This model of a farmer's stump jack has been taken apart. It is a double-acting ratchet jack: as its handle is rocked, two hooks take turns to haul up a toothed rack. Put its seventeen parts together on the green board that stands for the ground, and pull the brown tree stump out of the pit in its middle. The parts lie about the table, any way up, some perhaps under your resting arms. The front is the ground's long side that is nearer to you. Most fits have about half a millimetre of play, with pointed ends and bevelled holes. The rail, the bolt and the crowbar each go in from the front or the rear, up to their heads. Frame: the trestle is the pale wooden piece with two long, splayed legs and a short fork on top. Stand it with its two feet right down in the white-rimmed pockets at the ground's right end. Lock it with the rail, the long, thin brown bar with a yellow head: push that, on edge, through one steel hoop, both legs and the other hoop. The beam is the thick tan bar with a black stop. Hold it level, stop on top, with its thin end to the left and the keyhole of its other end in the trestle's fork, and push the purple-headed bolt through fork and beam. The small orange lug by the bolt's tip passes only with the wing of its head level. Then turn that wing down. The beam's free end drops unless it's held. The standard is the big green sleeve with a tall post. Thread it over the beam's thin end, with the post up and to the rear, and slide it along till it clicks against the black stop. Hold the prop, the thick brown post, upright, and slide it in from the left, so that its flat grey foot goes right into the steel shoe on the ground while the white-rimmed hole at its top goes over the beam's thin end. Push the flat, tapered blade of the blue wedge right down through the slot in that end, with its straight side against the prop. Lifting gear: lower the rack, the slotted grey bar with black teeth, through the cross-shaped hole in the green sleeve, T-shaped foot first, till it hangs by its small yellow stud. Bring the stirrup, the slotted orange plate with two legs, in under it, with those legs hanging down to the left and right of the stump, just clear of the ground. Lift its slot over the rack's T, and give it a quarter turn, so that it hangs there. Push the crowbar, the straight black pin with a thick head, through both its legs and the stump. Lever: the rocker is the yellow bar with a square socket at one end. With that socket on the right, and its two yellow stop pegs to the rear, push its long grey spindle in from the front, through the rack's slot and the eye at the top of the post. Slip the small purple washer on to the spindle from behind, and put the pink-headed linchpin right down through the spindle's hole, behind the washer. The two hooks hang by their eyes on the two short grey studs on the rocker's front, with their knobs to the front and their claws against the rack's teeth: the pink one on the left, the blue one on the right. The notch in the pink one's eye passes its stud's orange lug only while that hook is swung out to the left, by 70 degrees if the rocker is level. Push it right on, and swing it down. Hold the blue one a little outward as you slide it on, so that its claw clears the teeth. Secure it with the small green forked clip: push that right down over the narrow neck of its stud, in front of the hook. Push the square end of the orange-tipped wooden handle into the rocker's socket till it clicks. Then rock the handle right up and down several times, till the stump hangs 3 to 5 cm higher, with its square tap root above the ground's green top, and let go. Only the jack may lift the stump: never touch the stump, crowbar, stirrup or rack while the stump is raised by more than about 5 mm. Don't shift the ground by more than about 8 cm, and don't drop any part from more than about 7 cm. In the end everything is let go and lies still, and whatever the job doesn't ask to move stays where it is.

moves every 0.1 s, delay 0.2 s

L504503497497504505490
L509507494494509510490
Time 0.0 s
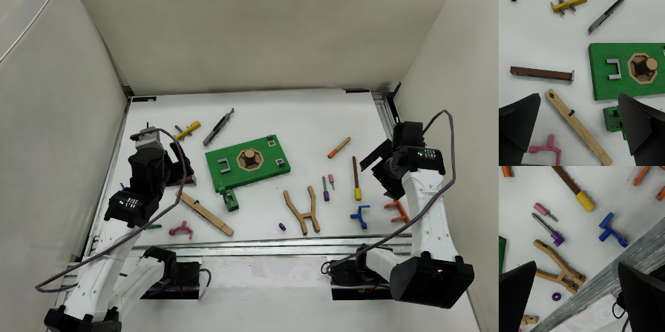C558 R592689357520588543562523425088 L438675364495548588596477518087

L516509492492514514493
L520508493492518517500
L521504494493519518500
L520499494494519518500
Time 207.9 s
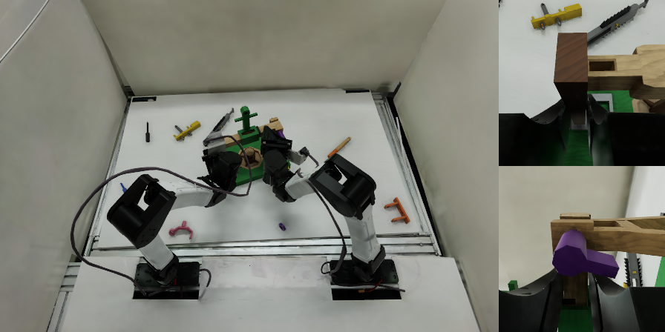C558 R514695412518500598498600501024 L461709393467529590594501535016

L512500503
L512499503502503498490
L511499503502503497490
L511500503502504497490
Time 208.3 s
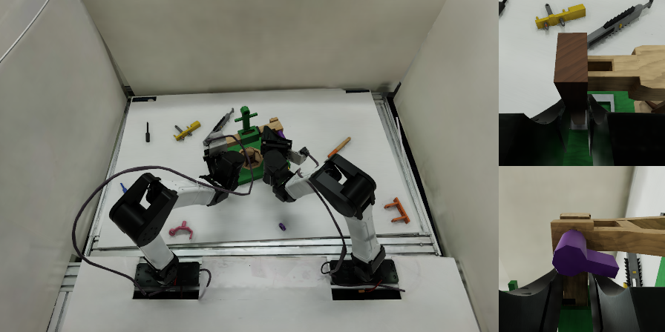C558 R514695412518500598498600501024 L461709393464528589593502537016

L511500503502504497490
L512499503502504497490
L511500503502504497490
L511499503501504497490
L510499502501504497490
L509499502501503497490
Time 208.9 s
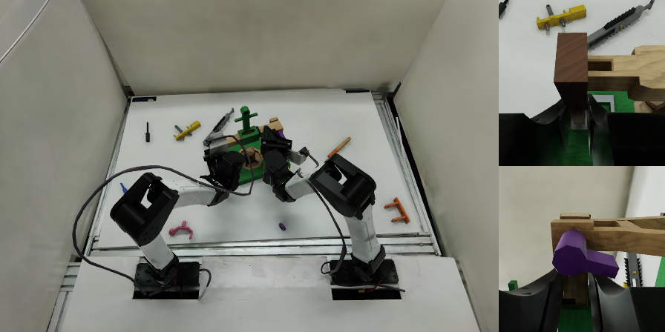C558 R514695412518500598498600501024 L461709393463527589593503537016

L509499502501503497490
L508499501501503497490
L506499501500503498490
L505499501
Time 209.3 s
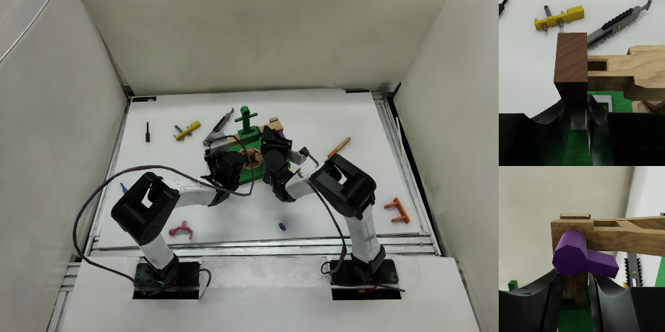C558 R514695412518500598498600501024 L462709394465527590593502536016

L503499500
L503499500
L503499500
L503499500
L503499500
L503499500
L503500500
L503499500
L503499500
L503499500
L500500501
L497500502
L496500503
L493501503500500498490
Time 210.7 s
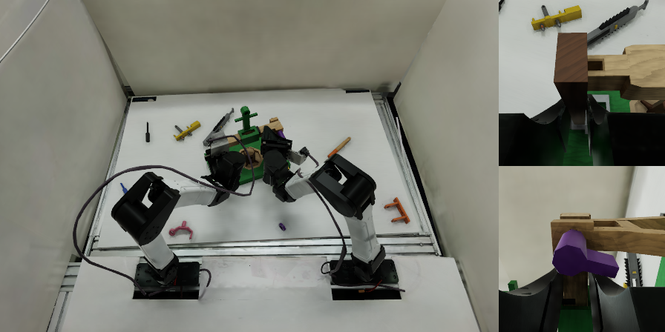C558 R514695412518500598498600501024 L462709394466527590594502535016

L490502503
L490502502500498497490
L490501502501498497490
L490502502500497498490
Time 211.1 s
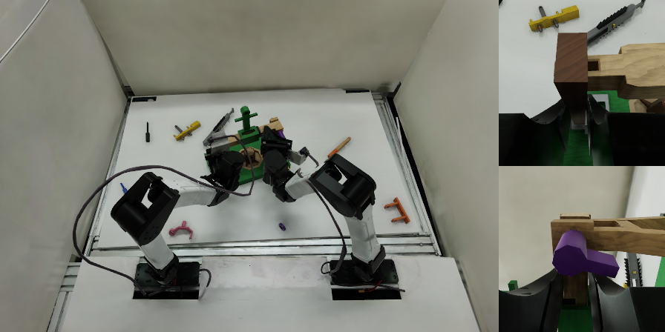C558 R514695412518500598498600501024 L463709394468528590594502533016

L490501502501497498490
L490501501500497498490
L490501501500497498490
L491501501500497499490
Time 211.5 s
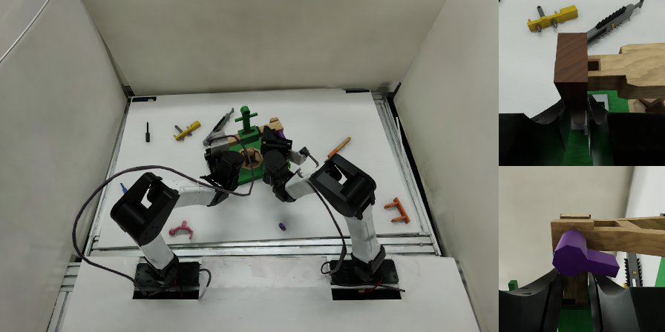C558 R514695412518500598499600501024 L463709394468528591595502533016

L492501500501497499490
L493501500501497500490
L493501500
L493501500500497501490
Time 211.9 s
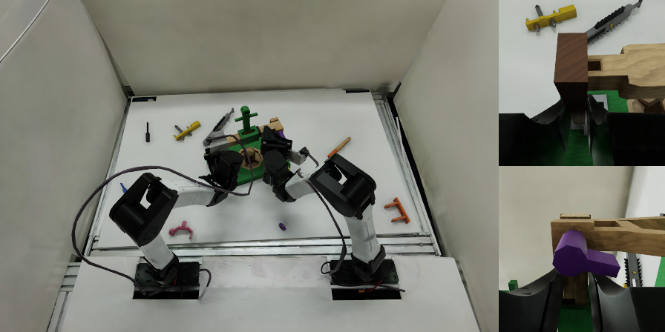C558 R514695412518500598499600501024 L463709395469528591595499532016

L494501500500497501490
L494501500500497502490
L494501500499498502490
L494501500499498502490
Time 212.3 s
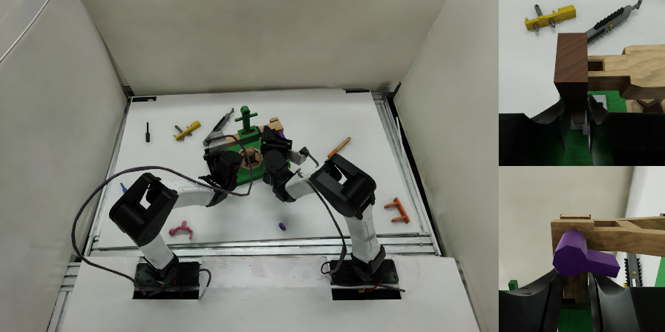C558 R514695412518500598499600501024 L463709395469528591595499532016

L494501499
L495501499
L495501500
L495501500
L496502500
L496501500
L496501500
L496502500
L496502500
L496501500
L496501499
L499501499
L502501499
L505501499499499501490
L504501499
L506501500
L508501501
L508501501
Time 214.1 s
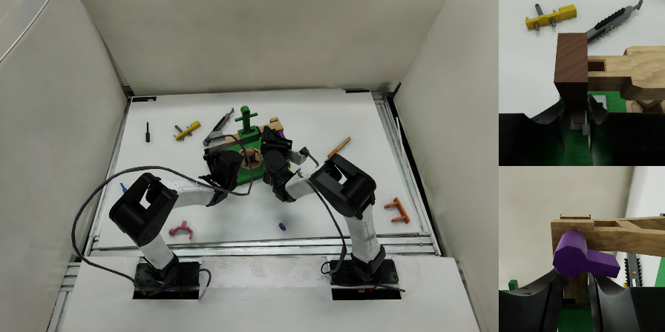C558 R514695412518500598499600501024 L462709395469528591594498533016

L507501501
L507500501
L507500501
L507500501
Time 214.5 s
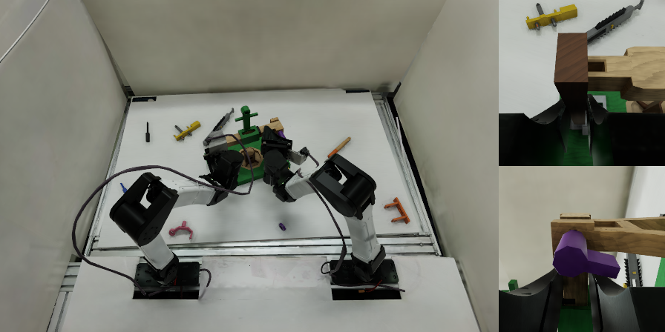C558 R514695412518500598498600501024 L463709395468529590594498534016

L507501501
L507500501
L506500501
L505500501
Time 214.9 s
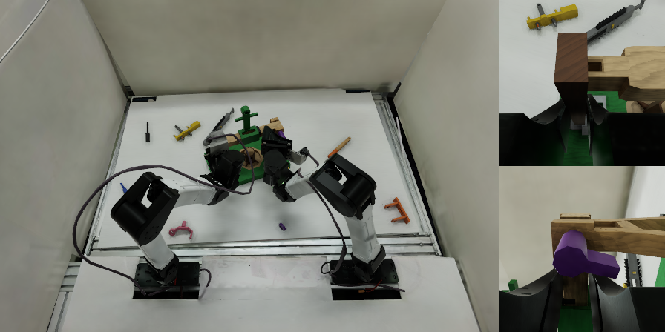C558 R514695412518499598499600501024 L463709395467528590594500535016

L505500501
L505500501
L505500501
L505500501
L505500501
L505500501
L505500501
L505500501
L509500501
L513500502
L513500502
L514500502
L515500503501503497490
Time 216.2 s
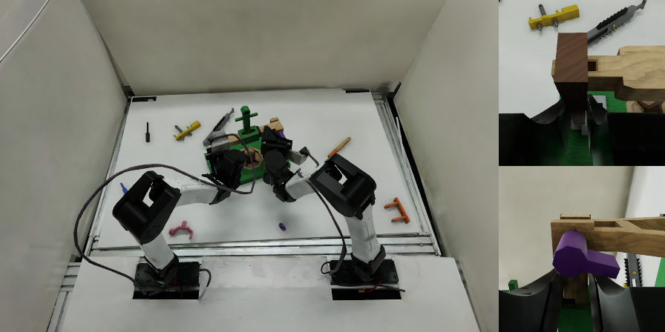C558 R514695412518499598499600501024 L463709395465528589593502536016

L517500504502503496490
L519499505502504496490
L521498506502505495490
L521498506502506495490
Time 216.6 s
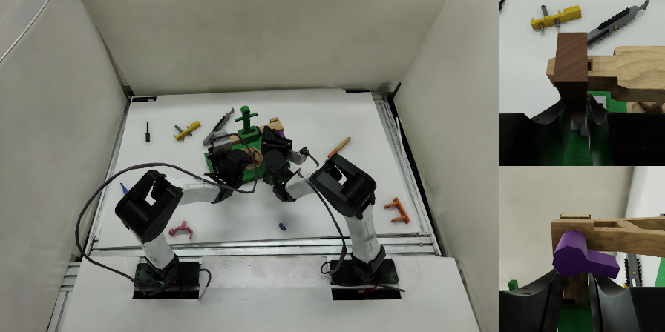C558 R514695412518499598499600501024 L464709395463527589592503538016

L520498506502506494490
L520498506502506494490
L520498506502506494490
L520499506502506494490
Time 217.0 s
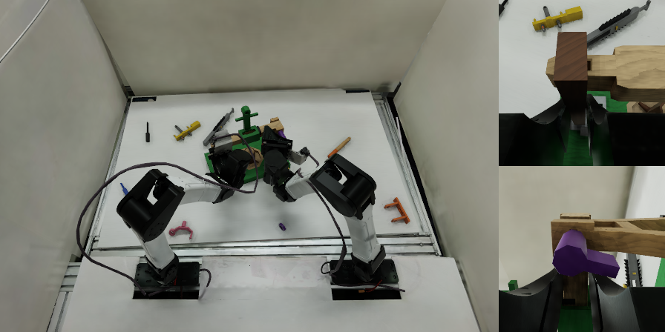C558 R515695412519499598499600501024 L464709395462527588592504539016

L520498506502506494490
L520498506502507494490
L520498506501507494490
L520498506501507494490
L520499506501507494490
L520498506502507494490
L520498506502507494490
L520498506502507494490
L514499504501506495490
L510499503502505495490
L506499502502505496490
L505499501502504496490
L503499500501504497490
L502499499501504497490
L500500498501504497490
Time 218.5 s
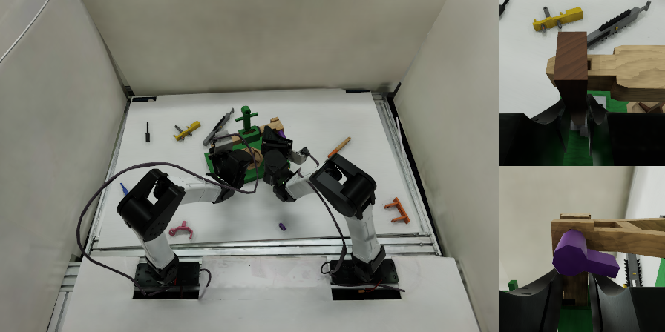C558 R515695412519499598499600501024 L464709395462526589592504539016

L498501496501505496490
L497502495501505497490
L497501496500504498490
L499501496499504499490
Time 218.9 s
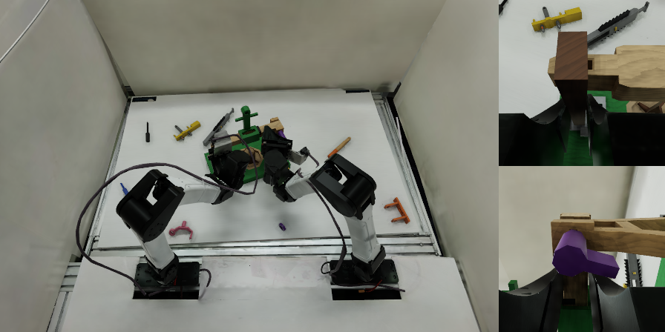C558 R514695412519499598499600501024 L463709395464526589593501537016

L499501496499503500490
L499501496499503500490
L499501496499503500490
L499501497499503501490
